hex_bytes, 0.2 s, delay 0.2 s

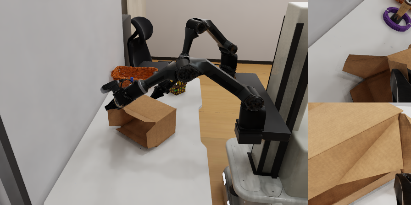R -11 648 1195, -72 49 -49, -41 27 87, 0. L -162 582 1027, -21 57 79, 87 -27 42, 3. Camera 758, 0 49 87, 100 0 0

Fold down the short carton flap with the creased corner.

81A96F839800800800FFF800800800800800800FFF
